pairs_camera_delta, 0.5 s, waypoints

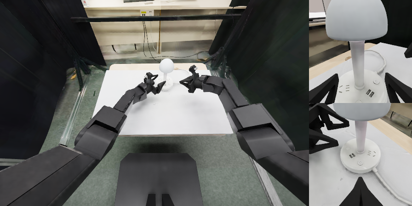R 162 -125 640, -73 -18 66, 56 -71 42, 0. L 37 -147 656, 74 -58 35, 67 64 -37, 66. Base. Camera 585, 0 -51 -86

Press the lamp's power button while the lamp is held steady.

R: position x=+3 y=+1 z=-1 rotation rx=+0.0 ry=+0.2 rz=+0.0 | L: position x=-14 y=+11 z=-9 rotation rx=+0.2 ry=+0.2 rz=+0.0 grip=+1
